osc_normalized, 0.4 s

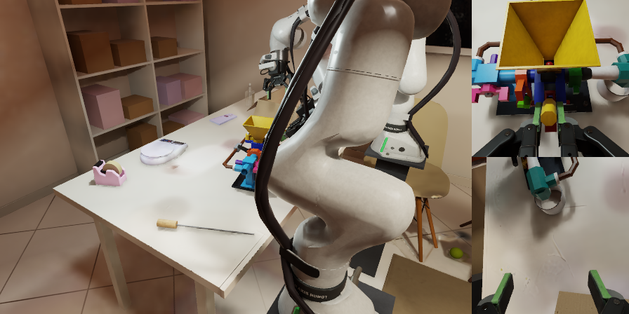R 496 -323 206, -27 46 -85, 96 1 -29, 86. L 313 -6 178, 72 16 -68, 22 -98 1, 16. Camera -104 936 642, 49 -73 -48, -83 -55 -1

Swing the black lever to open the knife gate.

[0.000, 0.000, 0.000, 0.000, 0.000, 0.000, -1.00, -0.071, -0.016, -0.024, 0.033, -0.156, -0.006, 0.99]
